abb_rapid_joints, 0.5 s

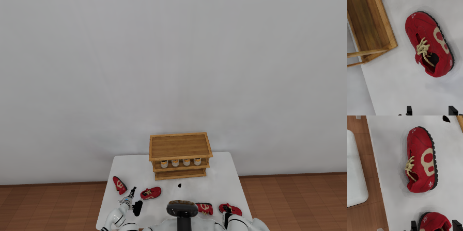R joints -35 51 -130 -130 20 21 -26, 141 -320 116, 41 16 -90, 90 -20 38, 61. L joints 14 -72 122 120 -14 -39 58, 319 333 129, 64 -4 -76, -72 32 -62, 61. Camera -85 46 1366, 70 -4 -72, -6 -100 -1
T_ROB_R: MoveAbsJ [-35.4,51.0,-129.7,-129.9,19.6,21.2,-26.3], vmax, fine, tool0;
T_ROB_R: g_MoveTo 61.2;
T_ROB_L: MoveAbsJ [13.6,-71.7,121.6,119.6,-13.9,-39.2,58.1], vmax, fine, tool0;
T_ROB_L: g_MoveTo 61.4;

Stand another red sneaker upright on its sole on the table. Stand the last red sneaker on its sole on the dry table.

T_ROB_R: MoveAbsJ [18.8,37.1,-156.5,-119.1,83.2,21.6,-50.4], vmax, fine, tool0;
T_ROB_R: g_MoveTo 61.7;
T_ROB_L: MoveAbsJ [-28.6,-55.8,138.3,83.2,-58.1,-45.1,90.8], vmax, fine, tool0;
T_ROB_L: g_MoveTo 61.9;
